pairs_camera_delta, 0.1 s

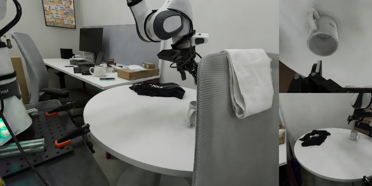R 230 -46 637, 30 85 44, -33 -34 88, 88. Camera 342, 6 -94 -34

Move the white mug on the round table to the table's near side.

position x=+6 y=+0 z=+1 rotation rx=+0.1 ry=+0.4 rz=-0.2
